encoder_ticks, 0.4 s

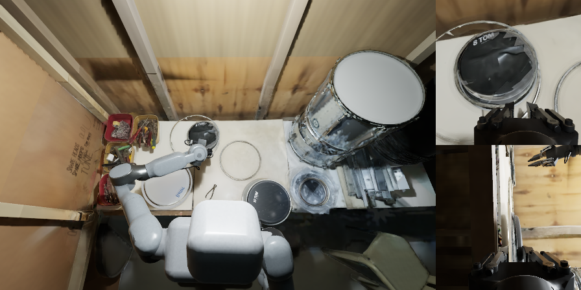R joints 55 -78 -153 84 -81 -1 65, 117 -249 30, 99 9 -7, 7 1 100, 25. L joints -1 -54 55 -101 -120 30 -67, 509 64 96, 43 -9 -90, -19 -98 1, 23. Camera 59 -26 1381, 35 2 -94, 3 -100 -1
2673,1159,310,3006,1122,2041,2790,25,2040,1436,2676,905,683,2384,1289,23

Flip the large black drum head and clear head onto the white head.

2623,1166,321,3102,1126,2034,2754,0,1954,1623,2701,889,767,2510,1521,33
